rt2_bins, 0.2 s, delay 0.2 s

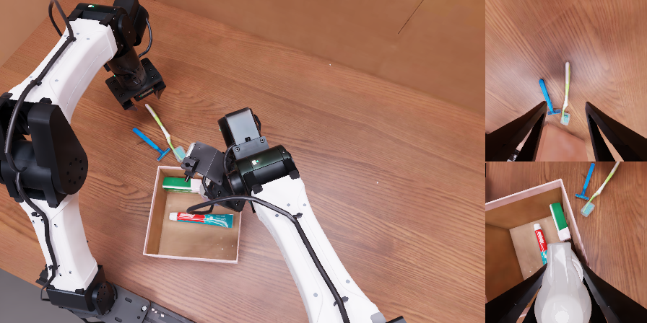R 296 110 124, -2 44 -90, 100 4 0, 41. L 418 355 91, -1 -1 -100, 86 -52 -1, 54. Camera 152 -3 760, 31 13 -94, 39 -92 0

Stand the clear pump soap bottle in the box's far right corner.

0 128 128 128 129 129 128 92 128 128 128 128 128 128 103
